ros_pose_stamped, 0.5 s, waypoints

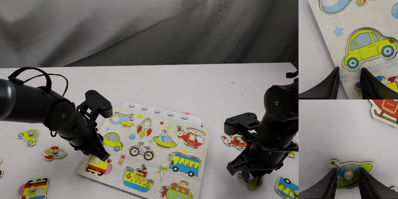R 248 -265 18, -2 0 -100, 35 -94 -1, 27. L 325 122 31, 32 -13 -94, -65 -75 -11, 27. Camera 6 -37 477, 74 3 -67, 1 -100 -3
right_pose: {position: {x: 0.2476, y: -0.2653, z: 0.0181}, orientation: {x: -0.984, y: -0.179, z: 0.012, w: 0.003}}
right_gripper: {position: 0.0274}
left_pose: {position: {x: 0.3249, y: 0.1218, z: 0.0311}, orientation: {x: 0.919, y: -0.355, z: 0.174, w: 0.005}}
left_gripper: {position: 0.0267}

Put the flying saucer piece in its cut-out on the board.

right_pose: {position: {x: 0.2479, y: -0.2654, z: 0.0183}, orientation: {x: -0.983, y: -0.185, z: 0.011, w: 0.003}}
right_gripper: {position: 0.0000}
left_pose: {position: {x: 0.3255, y: 0.1213, z: 0.0311}, orientation: {x: 0.918, y: -0.355, z: 0.176, w: 0.005}}
left_gripper: {position: 0.0259}
